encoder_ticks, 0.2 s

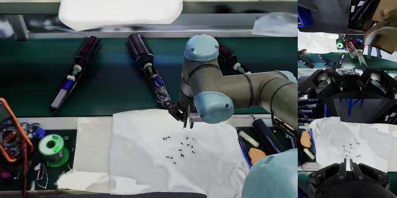R joints 96 -76 109 -126 -91 6, 522 -121 93, 3 0 -100, 0 100 0, 14. L joints 73 -127 113 -104 -82 -15, 370 372 409, 48 2 -88, -1 100 1, 88. Camera -11 23 880, 62 -3 -78, -3 -100 1
3140,1187,3291,617,1012,2122,14,2879,600,3334,868,1118,1882,88

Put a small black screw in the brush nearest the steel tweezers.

3157,1234,3264,615,1016,2138,14,2879,600,3334,868,1118,1882,88
